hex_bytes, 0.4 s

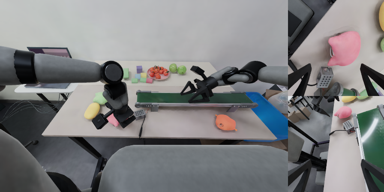R 204 348 334, -83 49 -26, -5 40 92, 89. L -112 416 270, -19 96 21, -66 -28 69, 90. Base. Camera 515, 0 72 70, 100 0 0

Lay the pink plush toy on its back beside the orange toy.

7FE8067FF7F28028050007D38438207E27C686900B800800800
